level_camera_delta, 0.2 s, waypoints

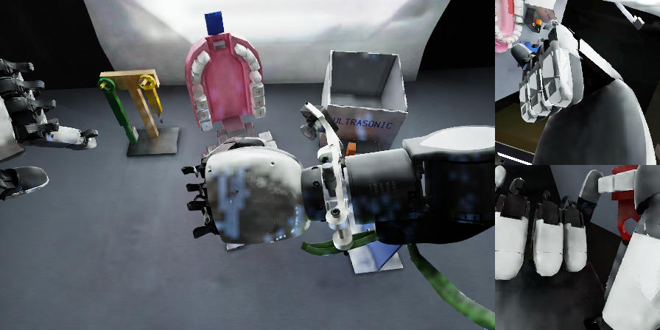R -21 342 210, -21 95 23, 97 19 13, 32, tips 38 101 70, 40 44 76, 25 72 4, 39 72 -9, 54 69 -26. L -235 279 222, 40 92 0, 86 -37 35, 54, tips 28 -109 71, 31 -32 74, 17 -69 6, 32 -69 -7, 46 -70 -20. Camera 485, -4 81 59, 100 5 0

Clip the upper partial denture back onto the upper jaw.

R475518492505490498468 L502501498500500499504t500500500i500499500
